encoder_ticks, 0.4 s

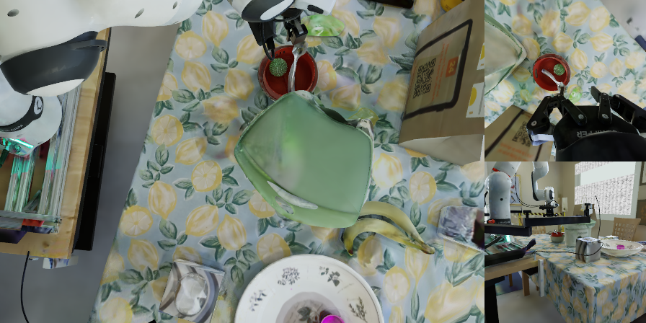R joints -5 30 30 -116 -25 141 12, 546 247 170, 1 0 -100, -48 88 -1, 69. Camera 499 -223 1265, -1 14 -99, 100 10 0
1989,2386,2392,730,1766,3648,2189,69

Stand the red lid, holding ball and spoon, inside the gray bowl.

1965,2358,2411,699,1789,3644,2164,70
